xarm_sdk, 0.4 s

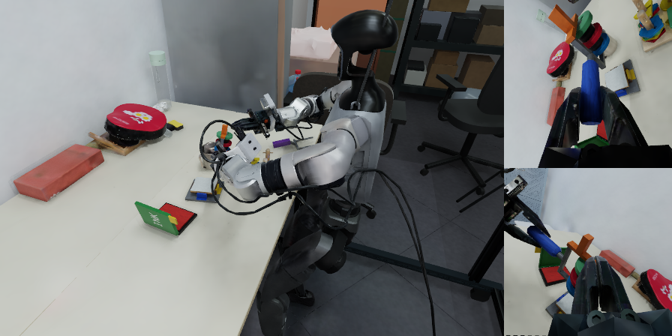R 299 75 225, 69 72 5, 65 -64 41, 1. L 295 193 193, 59 -71 -38, -59 -6 -81, 20. Camera -16 792 627, 28 -77 -57, -94 -35 0
right.set_servo_cartesian([298.7, 74.6, 225.2, 82.8, -65.5, 143.0])
right.set_gripper_position(11)
left.set_servo_cartesian([294.9, 193.4, 192.8, -115.1, -27.2, -128.3])
left.set_gripper_position(205)

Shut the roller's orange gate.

right.set_servo_cartesian([293.7, 69.7, 227.2, 83.5, -66.1, 142.5])
right.set_gripper_position(7)
left.set_servo_cartesian([294.9, 193.6, 192.6, -115.2, -27.2, -128.3])
left.set_gripper_position(79)
